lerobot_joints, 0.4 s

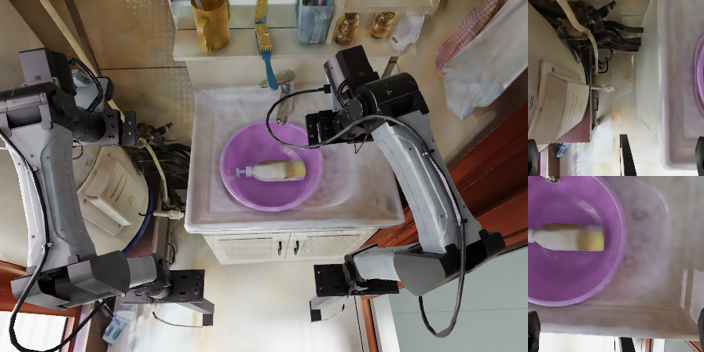R joints 20 77 95 -85 8 13, 262 -179 285, 41 1 -91, 8 -100 3, 98. L joints 14 76 98 -85 6 12, 269 298 301, 45 1 -89, 1 -100 0, 98. Camera -124 -14 847, 46 -1 -89, -4 -100 -1
{"right_j1.pos": 20.1, "right_j2.pos": 77.1, "right_j3.pos": 95.0, "right_j4.pos": -84.7, "right_j5.pos": 7.7, "right_j6.pos": 13.3, "right_grip.pos": 100, "left_j1.pos": 13.6, "left_j2.pos": 76.3, "left_j3.pos": 97.5, "left_j4.pos": -84.7, "left_j5.pos": 5.5, "left_j6.pos": 11.6, "left_grip.pos": 100}

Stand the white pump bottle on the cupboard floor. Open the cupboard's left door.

{"right_j1.pos": 30.1, "right_j2.pos": 73.1, "right_j3.pos": 84.6, "right_j4.pos": -83.4, "right_j5.pos": 12.5, "right_j6.pos": 10.4, "right_grip.pos": 94, "left_j1.pos": 13.6, "left_j2.pos": 76.3, "left_j3.pos": 97.5, "left_j4.pos": -84.7, "left_j5.pos": 5.5, "left_j6.pos": 11.6, "left_grip.pos": 100}
